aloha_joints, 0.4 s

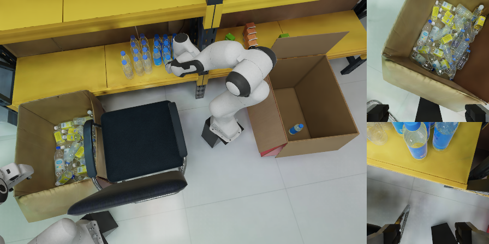R joints -6 -20 11 -158 4 139 60, 374 -506 603, 1 -3 -100, -22 -98 2, 57. L joints 0 -39 -1 -159 0 119 45, 325 534 689, -2 1 -100, -1 -100 -1, 78. Camera -223 -28 1734, 26 -22 -94, -63 -77 0
[0.007, -0.677, -0.015, -2.768, 0.003, 2.074, 0.791, 1.00, -0.099, -0.353, 0.200, -2.766, 0.065, 2.421, 1.041, 0.74]

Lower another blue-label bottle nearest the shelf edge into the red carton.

[0.007, -0.677, -0.015, -2.768, 0.003, 2.074, 0.791, 1.00, -0.117, -0.084, 0.188, -2.533, 0.021, 2.475, 0.957, 0.76]
